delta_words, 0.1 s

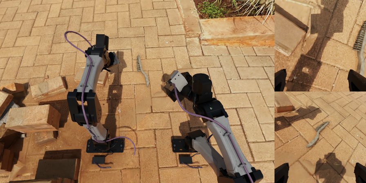R 150 682 414, -48 47 74, 68 -35 65, 82. L -182 752 577, -2 89 46, 91 -18 39, 76. Camera 966, -2 88 47, 100 2 0

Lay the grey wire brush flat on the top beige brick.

R right 26 down 3 near 12 tipnear 5 cw 5 close 1 L right 25 down 13 away 29 tipnear 1 cw 2 tipleft 3 open 1
